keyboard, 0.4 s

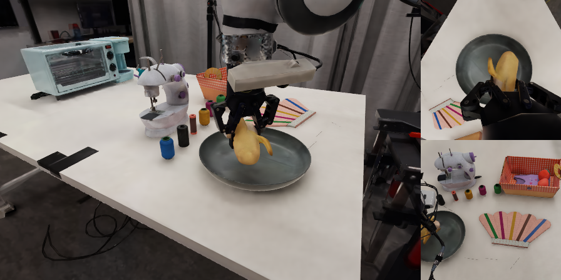R 67 251 442, 2 100 0, -96 2 -26, 53. Camera 320, -1 49 87, 100 3 0

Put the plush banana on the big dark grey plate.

> f14 w1 x40
